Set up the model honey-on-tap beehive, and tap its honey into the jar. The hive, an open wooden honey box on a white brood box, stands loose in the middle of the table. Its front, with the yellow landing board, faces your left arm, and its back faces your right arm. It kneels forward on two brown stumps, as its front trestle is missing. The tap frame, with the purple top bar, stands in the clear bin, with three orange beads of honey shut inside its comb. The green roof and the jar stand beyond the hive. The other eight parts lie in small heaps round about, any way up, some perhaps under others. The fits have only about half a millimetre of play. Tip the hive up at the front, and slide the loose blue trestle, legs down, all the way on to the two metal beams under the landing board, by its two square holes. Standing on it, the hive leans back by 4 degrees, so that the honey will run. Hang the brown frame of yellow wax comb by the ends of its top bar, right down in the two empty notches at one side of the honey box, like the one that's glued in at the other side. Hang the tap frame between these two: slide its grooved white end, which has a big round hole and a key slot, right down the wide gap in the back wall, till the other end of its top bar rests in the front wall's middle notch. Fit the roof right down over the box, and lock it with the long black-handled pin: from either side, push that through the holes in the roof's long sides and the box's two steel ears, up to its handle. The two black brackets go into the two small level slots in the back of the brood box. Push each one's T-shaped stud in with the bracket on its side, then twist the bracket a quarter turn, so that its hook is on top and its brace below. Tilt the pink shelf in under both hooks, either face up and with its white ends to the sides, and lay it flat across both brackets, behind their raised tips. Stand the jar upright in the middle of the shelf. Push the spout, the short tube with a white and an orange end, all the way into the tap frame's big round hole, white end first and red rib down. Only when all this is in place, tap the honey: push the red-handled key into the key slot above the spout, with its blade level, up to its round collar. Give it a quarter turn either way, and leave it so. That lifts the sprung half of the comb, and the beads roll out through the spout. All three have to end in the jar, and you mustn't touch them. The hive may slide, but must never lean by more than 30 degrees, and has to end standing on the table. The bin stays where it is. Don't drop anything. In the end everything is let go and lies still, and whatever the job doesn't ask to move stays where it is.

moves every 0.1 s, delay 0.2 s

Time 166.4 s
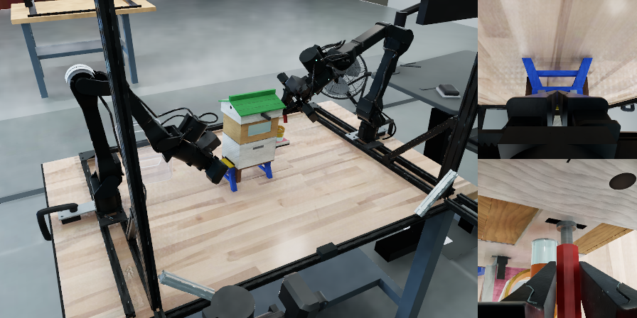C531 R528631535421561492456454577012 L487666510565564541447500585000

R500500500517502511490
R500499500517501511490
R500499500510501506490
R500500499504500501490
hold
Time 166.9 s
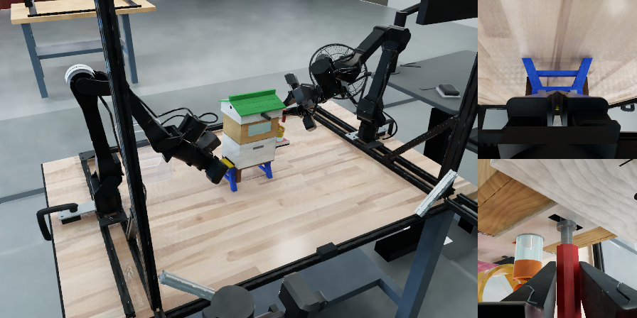C531 R528631536412547509468427561012 L487666510565564541447500585000

hold
hold
hold
hold
hold
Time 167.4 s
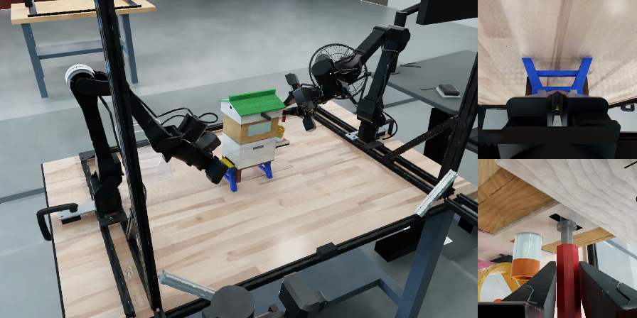C531 R528631536412547509468428561012 L487666510565564541447500585000

hold
hold
hold
hold
hold
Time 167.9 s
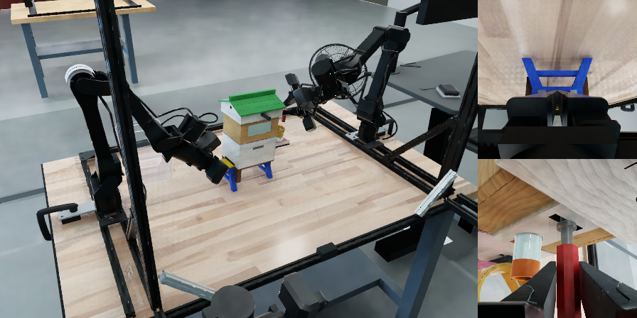C531 R528631536412547509467428561012 L487666510565564541447500585000

R499500500
R498501499
R498500499
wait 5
R500500500500500500514
R500500500500500500513
R499501499499500500511
R499500502
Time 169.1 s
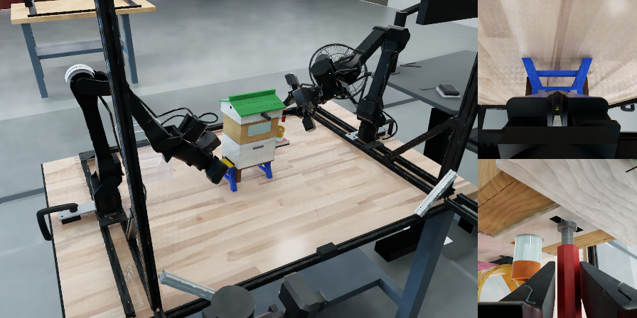C531 R528631534413548507465429561023 L487666510565564541447500585000

R500499502
hold
hold
hold
hold
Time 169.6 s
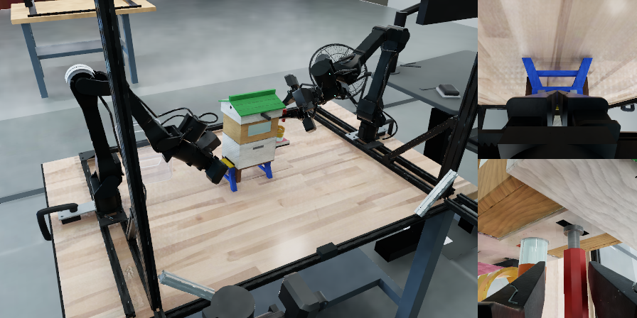C531 R528631535413548508466429561024 L487666510565564541447500585000

R509497502 L495495498500500500514
R517494502 L490491494500501500510
R522495506498501499500 L484489490500500501522
R523498510497502497500 L482486489500500500514
R513496505488506490507 L483488489500500500519
R503492498480510484508 L484489492500500500512
R502489496475515480517 L488491493500500500512
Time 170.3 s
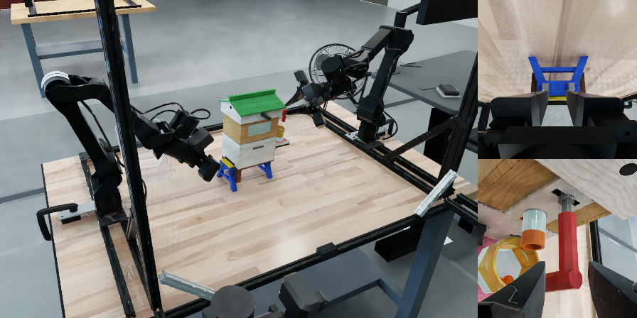C531 R537629538415553509465434566026 L480660505566564540447500585027

R507491497476516479513 L491494495500500500507
R510491498479516481514 L495497497
R511492497482514483508 L498499499
R510494498487511487505
R509495499490508491500
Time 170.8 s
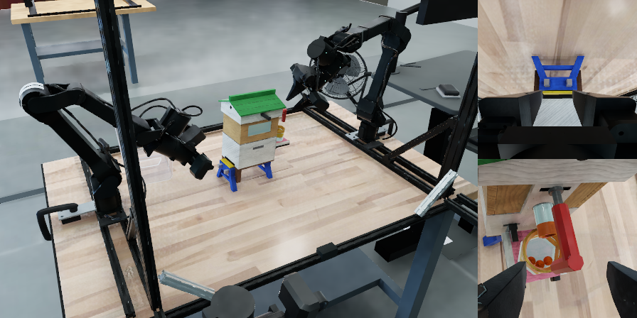C531 R540624536439579503473476593049 L476658503566564540448500585039

R504498500495505495500
hold
hold
hold
hold
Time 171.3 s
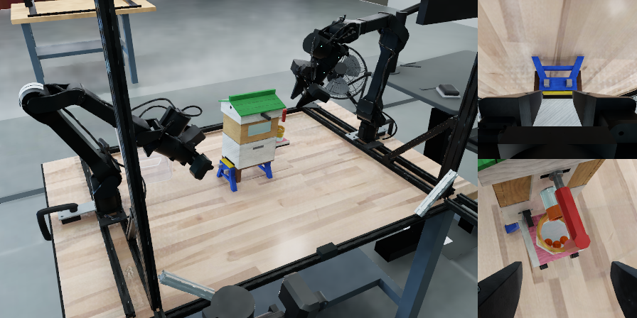C531 R542622536446584500480487597050 L476658503566564540448500585039

hold
hold
hold
hold
hold
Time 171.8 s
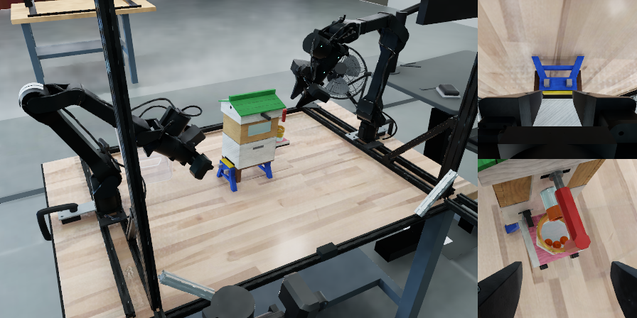C531 R542622536446584500480487597050 L476658503566564540448500585039

hold
hold
hold
hold
hold
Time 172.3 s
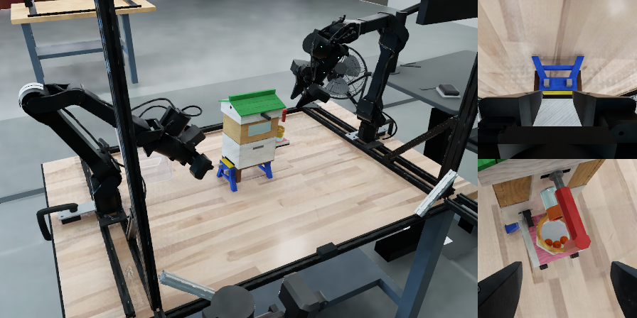C531 R542622536446584500480487597050 L476658503566564540448500585039

done
